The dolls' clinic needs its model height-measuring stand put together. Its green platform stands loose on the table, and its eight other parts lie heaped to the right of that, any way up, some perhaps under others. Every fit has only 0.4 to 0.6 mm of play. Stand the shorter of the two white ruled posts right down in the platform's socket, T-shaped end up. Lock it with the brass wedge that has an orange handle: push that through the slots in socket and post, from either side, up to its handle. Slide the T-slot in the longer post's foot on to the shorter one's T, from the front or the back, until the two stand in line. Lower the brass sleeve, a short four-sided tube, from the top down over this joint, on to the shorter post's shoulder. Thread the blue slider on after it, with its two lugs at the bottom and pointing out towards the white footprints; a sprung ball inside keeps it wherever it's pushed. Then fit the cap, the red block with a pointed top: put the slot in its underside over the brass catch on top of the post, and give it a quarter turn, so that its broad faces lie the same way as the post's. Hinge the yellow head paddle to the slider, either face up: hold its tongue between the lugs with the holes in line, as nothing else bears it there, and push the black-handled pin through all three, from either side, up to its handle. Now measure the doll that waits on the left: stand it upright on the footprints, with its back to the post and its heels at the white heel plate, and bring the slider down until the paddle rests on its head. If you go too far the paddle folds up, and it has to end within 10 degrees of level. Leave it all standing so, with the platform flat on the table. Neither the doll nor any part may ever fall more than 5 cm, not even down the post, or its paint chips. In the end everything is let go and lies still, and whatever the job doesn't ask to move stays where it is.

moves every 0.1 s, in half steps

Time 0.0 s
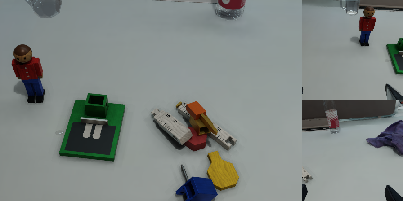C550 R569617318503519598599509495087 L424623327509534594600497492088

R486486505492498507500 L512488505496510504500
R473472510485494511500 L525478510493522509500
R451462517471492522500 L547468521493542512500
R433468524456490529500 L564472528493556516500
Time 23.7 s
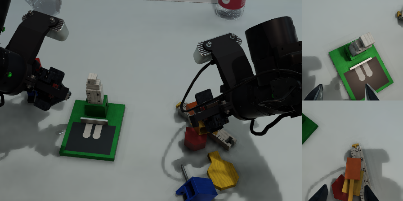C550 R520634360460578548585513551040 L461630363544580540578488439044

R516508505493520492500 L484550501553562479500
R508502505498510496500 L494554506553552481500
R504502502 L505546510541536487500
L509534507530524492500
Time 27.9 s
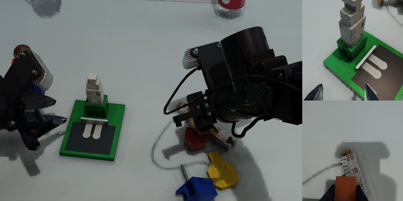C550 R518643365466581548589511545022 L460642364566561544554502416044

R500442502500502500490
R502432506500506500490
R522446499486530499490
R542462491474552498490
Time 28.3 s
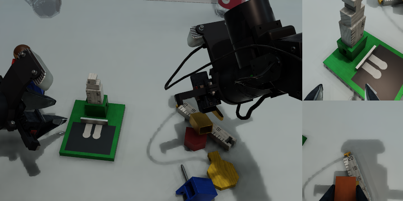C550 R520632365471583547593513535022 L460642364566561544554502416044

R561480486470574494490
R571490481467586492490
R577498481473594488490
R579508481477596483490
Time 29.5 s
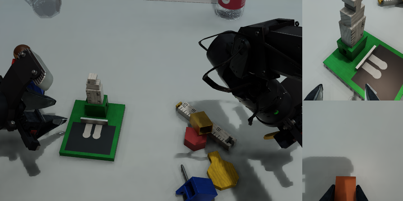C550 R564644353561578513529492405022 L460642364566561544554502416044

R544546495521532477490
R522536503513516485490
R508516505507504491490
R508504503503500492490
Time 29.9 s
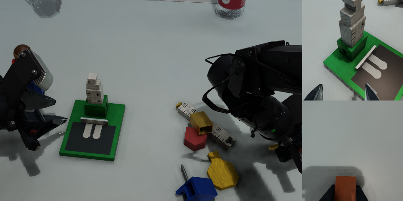C550 R567651352566574511519498402022 L460642364566561544554502416044

R506496504503500492490
R506494502501500492490
R506496502502500494490
R508496501502500494490
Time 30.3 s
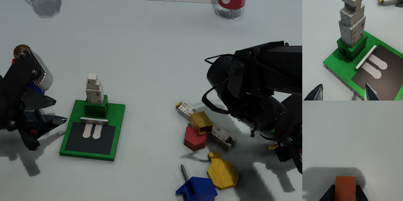C550 R567650353567573512519498402022 L460642364566561544554502416044

R506496502
R504498500
hold
hold
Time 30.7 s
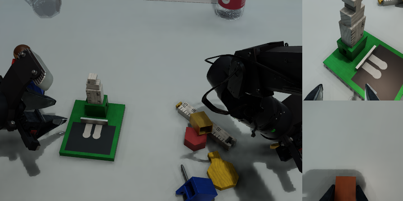C550 R568650353568572512519499402022 L460642364566561544554502416044

hold
R500504498
R500508498500500498490
R500510500
R498510502
R498508502
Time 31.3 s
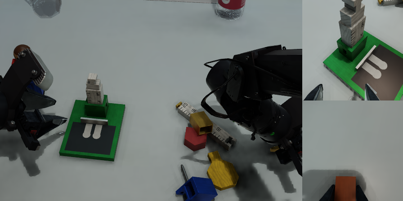C550 R568652352569571512519498402022 L460642364566561544554502416044

R498508502
R498504502
R496504502
R496504502
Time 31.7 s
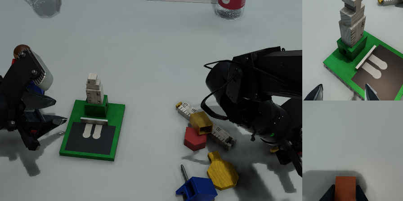C550 R568652353570571512519498402022 L460642364566561544554502416044

R496504502
R496504500
R496504500
R496504502
R496504500
R496504500
R496504500
R496504500
R500500500500500500490
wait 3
R500500500500500500514
R500498500500500500513
R500498500500500500510
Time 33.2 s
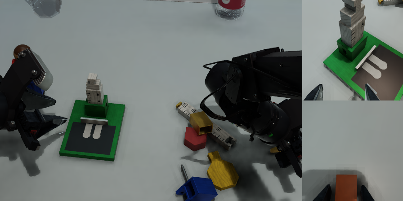C550 R568653353569571512519499402033 L460642364566561544554502416044

R504494500
R504494500
R504494500
R504494500
R504494502
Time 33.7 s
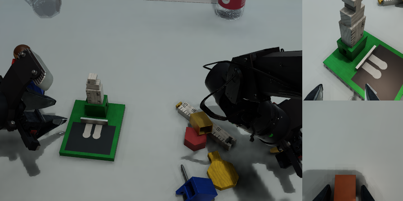C550 R568653353569571512519498402033 L460642364566561544554502416044

R502496502
R502496502
R502496502
hold
R486484497500500498506
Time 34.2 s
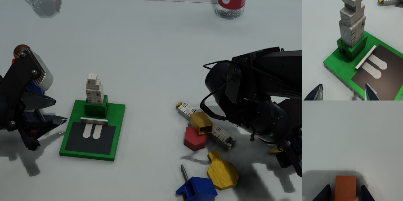C550 R568652353570571512519498402035 L460642364566561544554502416044

R472470494500500500506
R463458490490492503500
R465454488478488503500
R477454489451472511500
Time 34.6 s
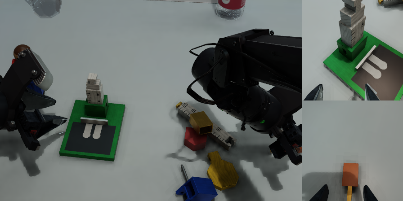C550 R562643353568572511525491404039 L460642364566561544554502416044

R485458487429456519500
R497466486417442525500
R505474486414434530500
R507482488418428537500
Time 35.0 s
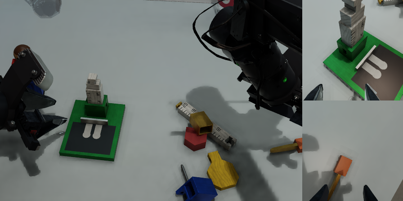C550 R562635354555584496559458431039 L460642363566561544554502416044

R507488488423424543500
R507492490431418549500
R507496491439414552500
R508498493450412557500
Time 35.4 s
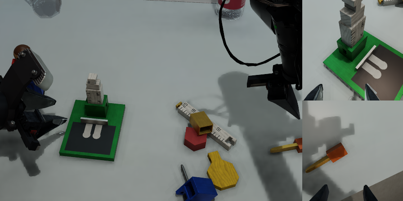C550 R564633353534593483592464486039 L460642363566561544554502416044

R508500495456410561500
R508504497468408564500
R506506498476406566500
R506508502488406567500
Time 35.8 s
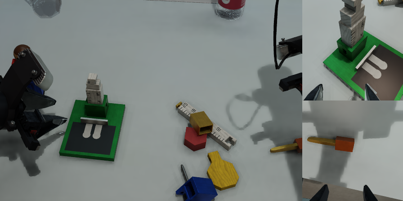C550 R567632353510597478590501543039 L460642363566561544554502416044

R504510504496404568500
R502516504508404568500
R500518506516406567500
R499522508528406564500
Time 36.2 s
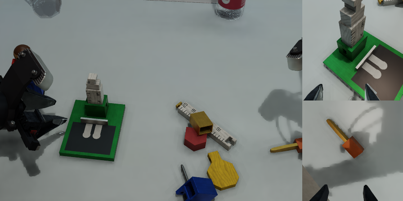C550 R570634352484597480547526584039 L460642363566561544554502416044

R497524510536408564500
R491532509540418558500
R487534509541428551500
R483532509535446540500
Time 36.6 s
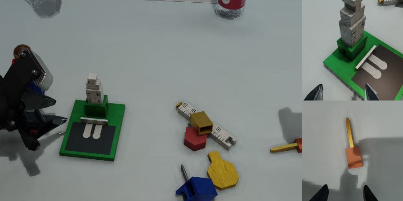C550 R572640351463592486496514599039 L460642363566561544554502416044

R479528509528460532500
R478516507517478521500
R482508505509492513500
R486502505503498510500
